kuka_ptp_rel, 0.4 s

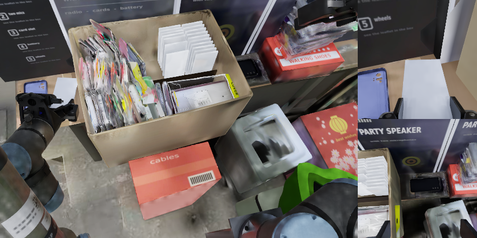R joints -71 -53 -111 -78 81 17, 377 -364 426, 49 0 -87, -1 -100 0, 87. L joints -74 -127 -151 59 67 17, 506 208 40, 80 -16 -58, -20 -98 0, 62. Camera 74 -1 751, 40 -18 -90, -20 -97 10

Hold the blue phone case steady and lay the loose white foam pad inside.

R: GRIP(87.6)
L: PTP_REL {A1 -0.59, A2 6.45, A3 -1.55, A4 -7.36, A5 3.35, A6 -1.17}
L: GRIP(22.1)
